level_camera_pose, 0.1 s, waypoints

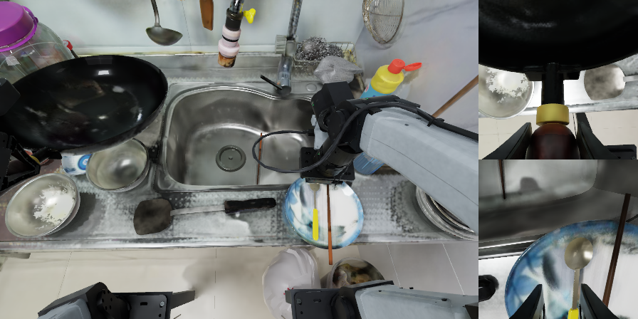R 174 492 215, 0 100 8, 100 1 -8, 26. L -310 291 143, -3 94 33, 100 5 -5, 32. Camera 754, 0 88 47, 100 0 0
R544623304500600508600501492026 L422573286497594533600505495032

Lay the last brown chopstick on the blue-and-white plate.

R524644334501599511599500485026 L422573286497594533600505495000
